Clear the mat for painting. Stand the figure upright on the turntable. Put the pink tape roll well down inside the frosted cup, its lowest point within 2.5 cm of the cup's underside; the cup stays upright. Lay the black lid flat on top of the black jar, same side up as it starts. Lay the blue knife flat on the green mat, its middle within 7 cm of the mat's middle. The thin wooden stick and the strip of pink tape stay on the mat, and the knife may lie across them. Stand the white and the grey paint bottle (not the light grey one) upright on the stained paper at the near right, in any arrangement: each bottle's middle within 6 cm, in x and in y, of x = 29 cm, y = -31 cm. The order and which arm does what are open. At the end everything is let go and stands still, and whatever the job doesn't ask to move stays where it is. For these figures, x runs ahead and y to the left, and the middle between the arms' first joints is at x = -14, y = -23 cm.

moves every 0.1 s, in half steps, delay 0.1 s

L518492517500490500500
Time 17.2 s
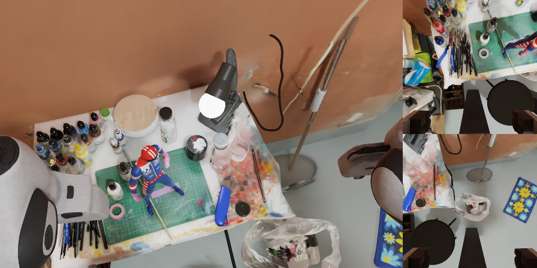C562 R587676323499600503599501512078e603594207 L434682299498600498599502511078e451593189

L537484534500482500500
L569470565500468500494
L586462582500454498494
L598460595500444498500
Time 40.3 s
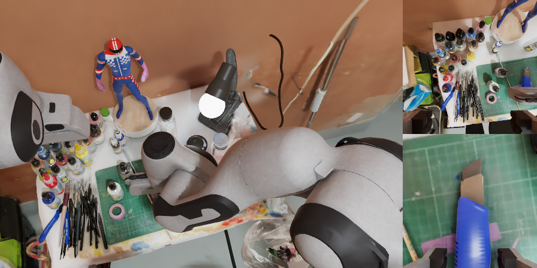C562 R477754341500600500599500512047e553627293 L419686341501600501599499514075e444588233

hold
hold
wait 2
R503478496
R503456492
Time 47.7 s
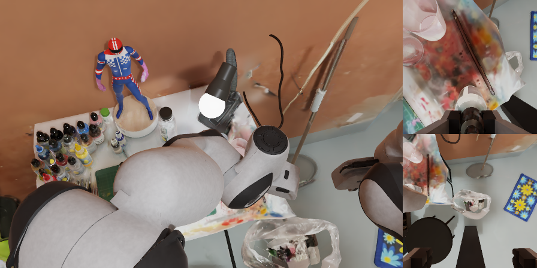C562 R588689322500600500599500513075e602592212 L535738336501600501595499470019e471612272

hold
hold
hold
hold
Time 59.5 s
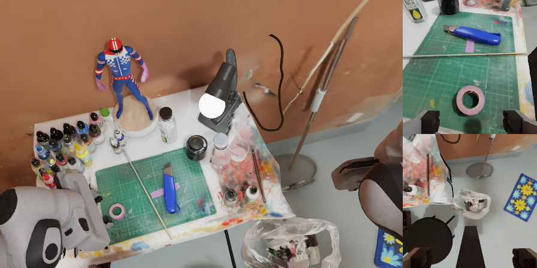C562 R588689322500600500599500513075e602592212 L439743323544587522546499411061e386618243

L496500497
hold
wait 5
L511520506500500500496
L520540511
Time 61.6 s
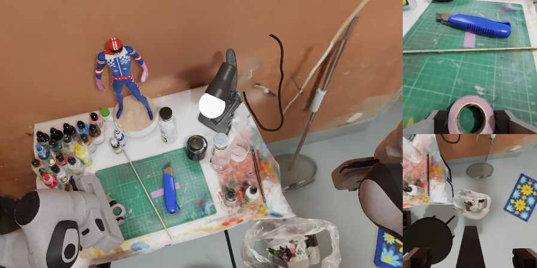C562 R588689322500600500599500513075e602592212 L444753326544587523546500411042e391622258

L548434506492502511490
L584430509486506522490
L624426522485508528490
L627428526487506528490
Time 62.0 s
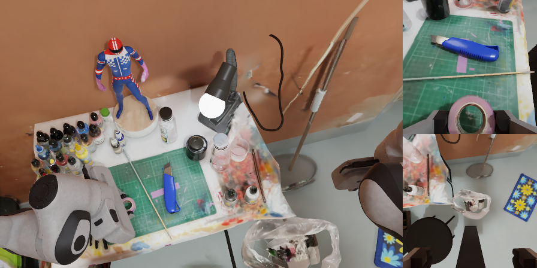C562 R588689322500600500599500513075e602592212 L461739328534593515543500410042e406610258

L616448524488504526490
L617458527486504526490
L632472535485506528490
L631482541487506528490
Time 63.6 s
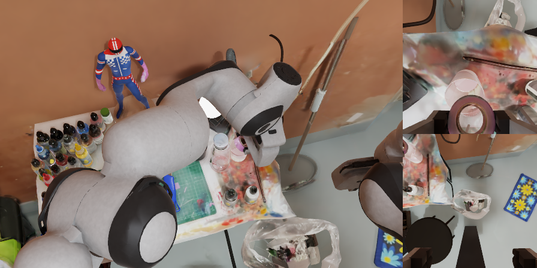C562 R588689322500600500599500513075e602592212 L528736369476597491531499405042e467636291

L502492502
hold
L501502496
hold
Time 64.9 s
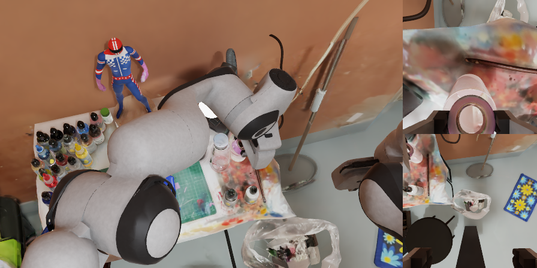C562 R588689322500600500599500513075e602592212 L527743369475597491531499405043e468641292

L502500502500500502509
hold
L510486489
L522472477502498500500
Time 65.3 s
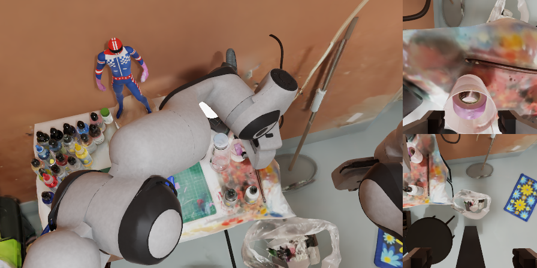C562 R588689322500600500599500513075e602592212 L528742369475596491530499405051e468640292

L545462434502492498500
L559464398500490498500
L519450390501478496507
L475428403503464494507
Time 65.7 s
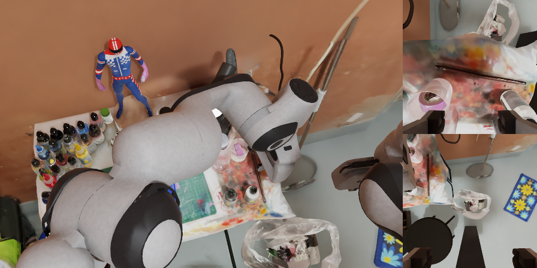C562 R588689322500600500599500513075e602592212 L538734351477597489540500408053e466628286

L412412440504458490507
L391416461506456491500
L385422472506456491505e443402410
L391422471506460491500e462410397
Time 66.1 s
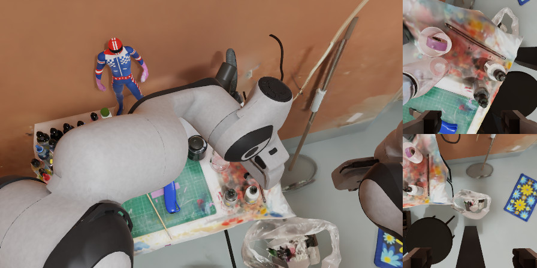C562 R588689322500600500599500513075e602592212 L517715343487598487568500426058e455607270

L394418469507460493506
L391420473507458495505
L389422472507458495505
L391422473507460493500
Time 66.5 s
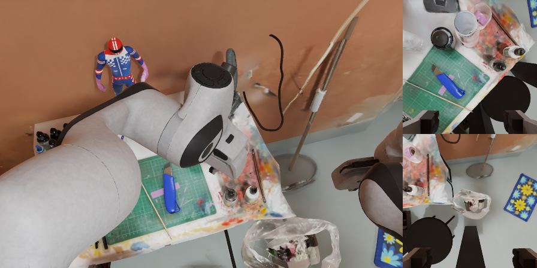C562 R588689322500600500599500513075e602592212 L493698338494599489588500452063e451593247

L391422473507460495506
L391422473507460495505
L393420475507460497505
L393420475509458497500
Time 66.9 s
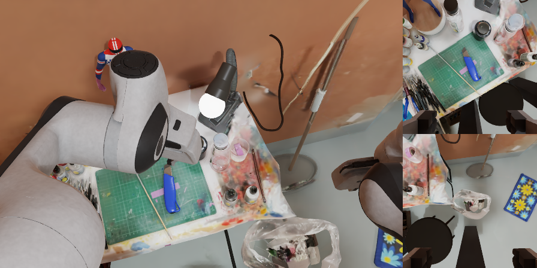C562 R588689322500600500599500513075e602592212 L469680333500600495598499482067e455588225

L390432466508454499506
L387442458508452499505
L406496428506470499507
L426540407502490500505
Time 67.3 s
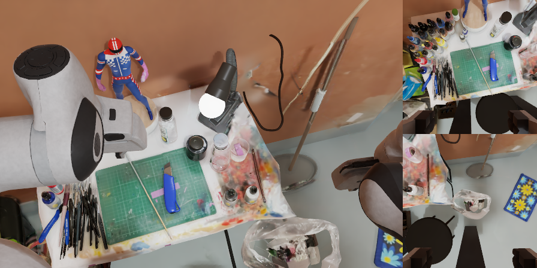C562 R588689322500600500599500513075e602592212 L446669325501600501599499512072e460589209

L453580399502498500505
L467582412
L484560437
L488540458
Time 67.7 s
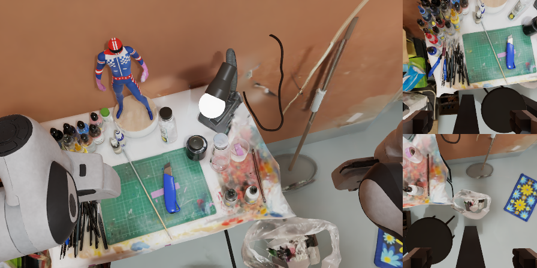C562 R588689322500600500599500513075e602592212 L438685306500600501599500514074e464592197

L496512485
L499504496
hold
hold
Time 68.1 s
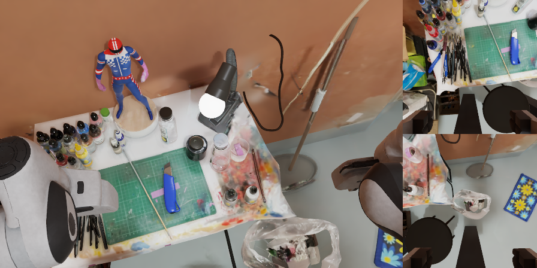C562 R588689322500600500599500513075e602592212 L437686304500600502599499513074e465593195

hold
hold
hold
hold
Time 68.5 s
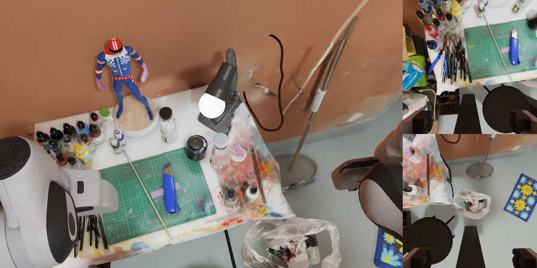C562 R588689322500600500599500513075e602592212 L437686304500600502599499513074e465593195

hold
hold
hold
hold
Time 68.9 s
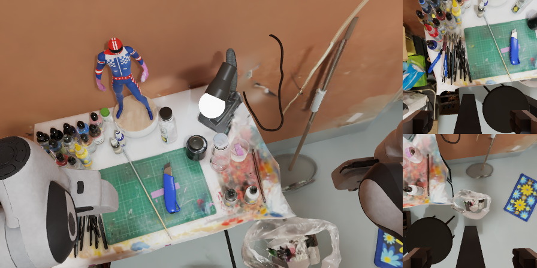C562 R588689322500600500599500513075e602592212 L437686304500600502599499513074e465593195

hold
hold
hold
hold
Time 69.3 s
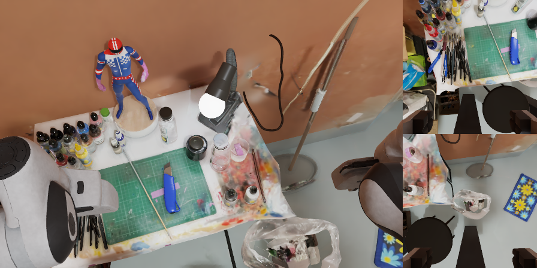C562 R588689322500600500599500513075e602592212 L437686304501600502599499513074e465593195

done
